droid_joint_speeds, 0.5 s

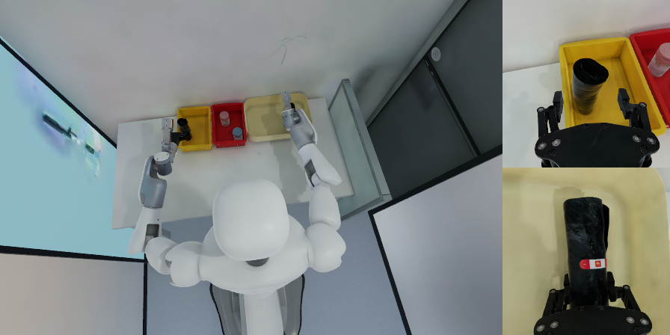R joints 71 14 -64 -32 66 56 -25, 700 -281 52, 51 -25 -82, 3 -95 31, 42. L joints -30 43 20 -97 -55 46 14, 619 304 185, 88 -12 -45, -13 -99 0, 66. Camera -38 6 1242, 37 -3 -93, -10 -99 -1

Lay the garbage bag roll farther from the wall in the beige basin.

[-0.02, -0.04, -0.03, 0.08, -0.03, -0.07, 0.06, 1.00, 0.00, 0.00, 0.00, 0.00, 0.00, 0.00, 0.00, 0.05]
